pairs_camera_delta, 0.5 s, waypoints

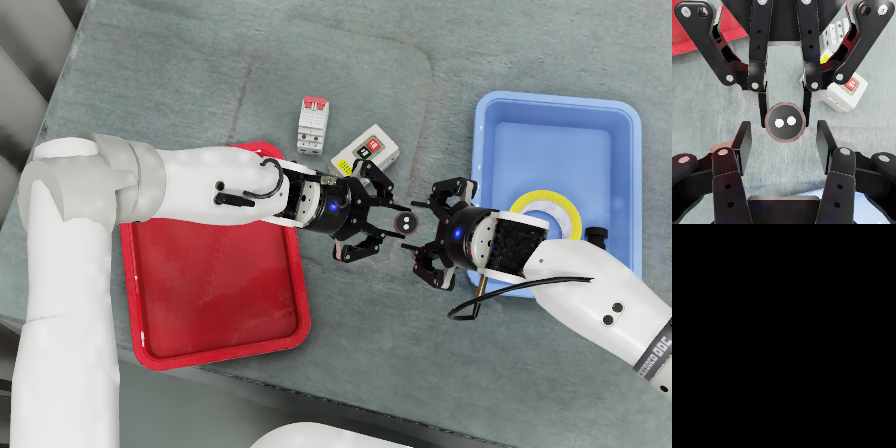R 105 3 1104, -47 -11 87, 23 -97 0, 54. L 84 -3 1133, 76 18 62, 23 -97 -1, 32. Camera 1237, 0 -26 -97

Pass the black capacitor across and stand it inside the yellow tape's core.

R: position x=-5 y=-1 z=+10 rotation rx=+0.1 ry=-0.6 rz=-0.3 grip=-40 | L: position x=+0 y=+0 z=+0 grip=-32
